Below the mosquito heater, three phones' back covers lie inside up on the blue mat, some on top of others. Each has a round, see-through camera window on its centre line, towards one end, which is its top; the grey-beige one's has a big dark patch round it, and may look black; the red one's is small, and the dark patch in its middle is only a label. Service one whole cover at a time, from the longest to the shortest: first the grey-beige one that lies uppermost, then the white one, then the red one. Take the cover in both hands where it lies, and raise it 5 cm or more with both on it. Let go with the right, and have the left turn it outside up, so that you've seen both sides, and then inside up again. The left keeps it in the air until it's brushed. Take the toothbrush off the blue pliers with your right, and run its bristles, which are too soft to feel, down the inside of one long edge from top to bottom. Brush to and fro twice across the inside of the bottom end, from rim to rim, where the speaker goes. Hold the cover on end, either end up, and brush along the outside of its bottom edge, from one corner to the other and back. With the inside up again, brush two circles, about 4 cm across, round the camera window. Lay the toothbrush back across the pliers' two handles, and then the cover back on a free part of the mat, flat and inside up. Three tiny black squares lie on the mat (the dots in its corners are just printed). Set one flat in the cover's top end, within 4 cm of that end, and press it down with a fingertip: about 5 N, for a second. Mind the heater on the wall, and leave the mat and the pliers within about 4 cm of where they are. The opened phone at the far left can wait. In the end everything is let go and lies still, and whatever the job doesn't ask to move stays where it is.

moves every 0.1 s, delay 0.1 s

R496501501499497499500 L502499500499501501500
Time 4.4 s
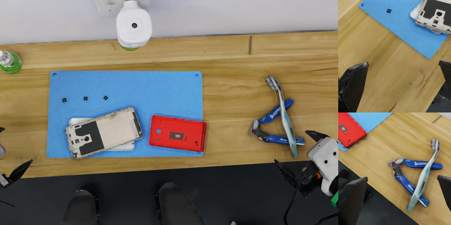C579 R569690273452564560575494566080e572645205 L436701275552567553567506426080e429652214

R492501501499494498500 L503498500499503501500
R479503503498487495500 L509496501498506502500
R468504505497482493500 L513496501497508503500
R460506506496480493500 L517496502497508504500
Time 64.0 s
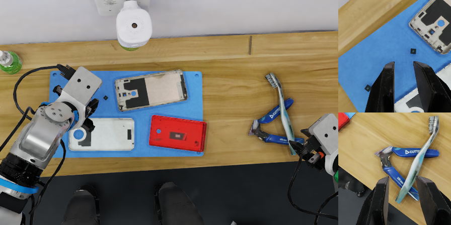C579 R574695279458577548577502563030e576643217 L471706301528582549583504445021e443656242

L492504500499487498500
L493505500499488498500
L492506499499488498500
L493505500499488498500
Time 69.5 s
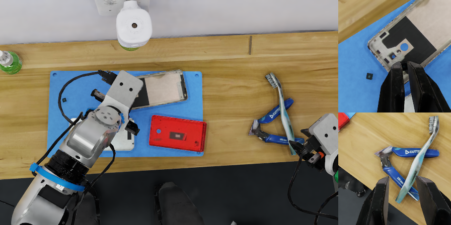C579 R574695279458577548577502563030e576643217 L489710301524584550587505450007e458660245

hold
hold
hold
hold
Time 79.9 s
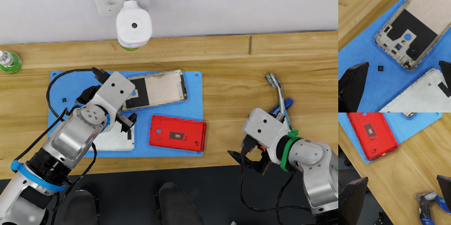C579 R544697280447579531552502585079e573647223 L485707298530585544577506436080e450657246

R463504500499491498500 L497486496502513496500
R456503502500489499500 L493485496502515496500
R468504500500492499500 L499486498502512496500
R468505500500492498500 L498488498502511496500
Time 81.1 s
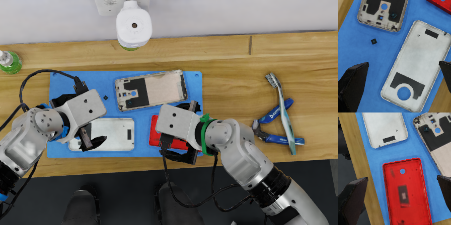C579 R508701282443581513525502597079e559655240 L474703288549584523543500410080e433648243

R466508500500489498500 L489496500503512498500
R464508501500488498500 L487497500503512499500
R469508500500489498500 L489497501503510499500
R481505500501492498500 L493496503504506499500
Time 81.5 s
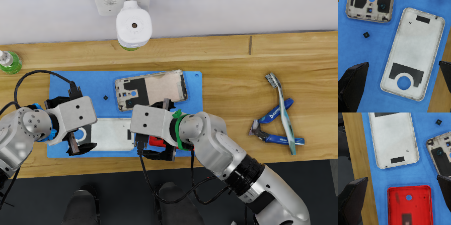C579 R497704282443582506514503599079e551655246 L470704285553584515530498405080e431646242

R483505500501492499500 L491497503504508499500
R483504500501492499500 L490498501503510499500
R482504501501492499500 L488499502503511499500
R484503500501492500500 L490497504503509498500
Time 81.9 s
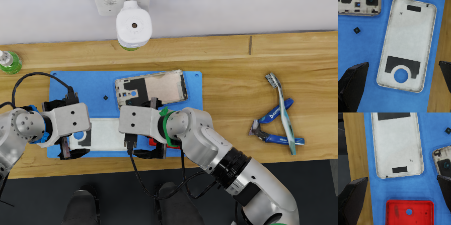C579 R493707282444583501507504600079e547655248 L468705283554583509519498402080e430646242

R487501501502493500500 L492496506503507499500
R490499500502495500500 L494497505503507499500
R492497501502496500500 L495498505504508499500
R492496500502497501500 L495499505503508498500
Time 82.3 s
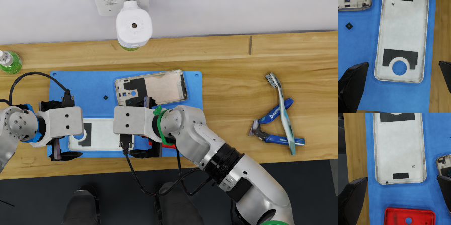C579 R491708282445584499503504600079e544655250 L465707281555583503510497401080e431646242

R492496500502497501500 L495499505503508498500
R492495500502497501500 L496497506503505499500
R492496500502497501500 L497496507504503499500
R492496500501497501500 L499494508504501499500
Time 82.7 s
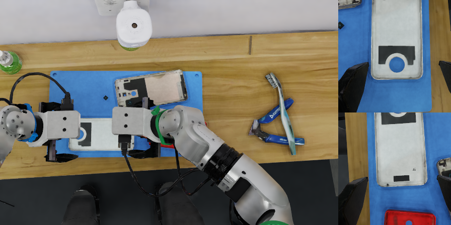C579 R490708282444583498502503600079e544655250 L464708280556583498501497400080e432646243

R496498501 L499494509503500499500
L500493509503500499500
L500493509503500499500
L500495506503500499500
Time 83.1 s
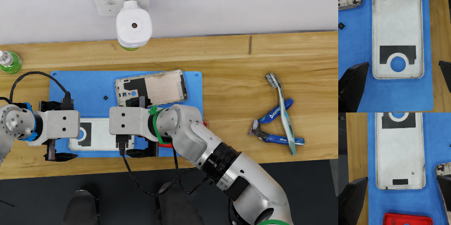C579 R489707282444583498500503600079e543654250 L464708281556583498500498400080e432646244

L499496505
L499497504
L499498502
hold
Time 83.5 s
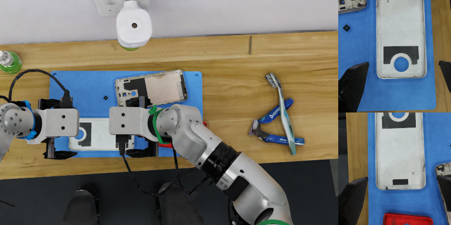C579 R489707282444583498500503600079e543654250 L464707282556583500500500400080e432646244

hold
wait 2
R499507499501500500500 L500507500
R498513499502499500500 L499514500501500500500
R499517499 L498518500
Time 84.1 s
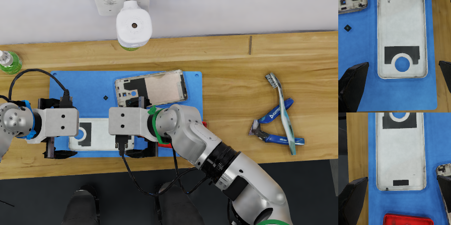C579 R489708282444583498500502600079e542655250 L464708282557582500500500400080e433646244

R502519499 L498518499
R503517499 L498515498
R502515498 L498513498
R502511498 L499510498
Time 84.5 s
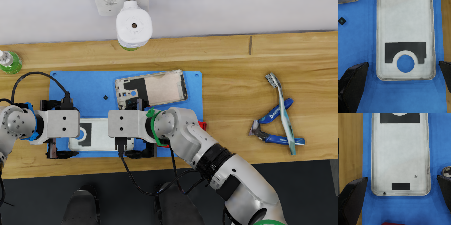C579 R488713282444583499499501600079e540655250 L463713283557582501501501400080e436649246

R502507499 L500508498
R502505499 L500505498
R501504498 L500503497
R502503498 L501503497
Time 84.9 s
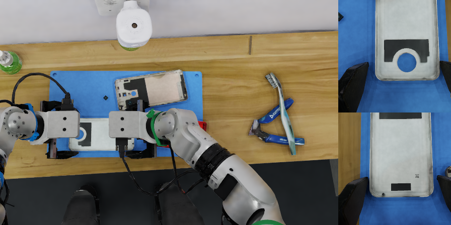C579 R488715282444583499498501600079e539655250 L463714283557582502501501400080e438650247

R501503498 L501503497
R501503498500501499460 L501503497499500501460
R501503498500501499460 L501503498499500501460
R502503497499501500460 L500502500500499501460
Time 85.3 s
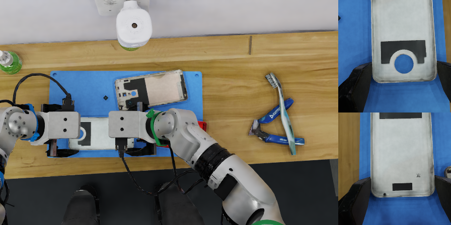C579 R488715282444583499499500600069e539655250 L463714282557582500499501400069e438650247

R502503498499501500460 L500502499500499500460
R502503498499501500460 L501502500500499500460
R502493498 L500492500
R501483498 L500483499
